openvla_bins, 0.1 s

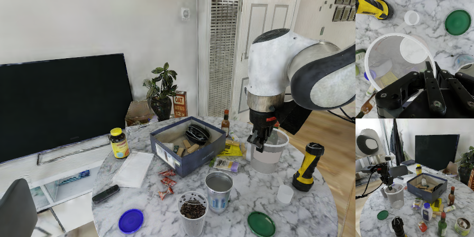R 273 95 557, 22 80 56, -72 52 -46, 8. Camera 591, -5 -89 -45

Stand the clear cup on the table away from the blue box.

128 137 133 127 127 129 27
